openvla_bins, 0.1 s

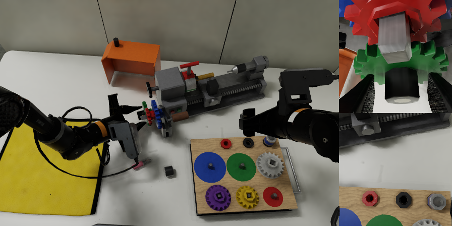R 210 9 570, -10 -8 99, 99 -6 10, 92. L -87 8 755, 67 -29 69, 21 96 20, 42. Camera 708, 0 -51 -86

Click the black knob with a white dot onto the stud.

128 128 128 128 128 128 237 124 129 124 128 128 128 108
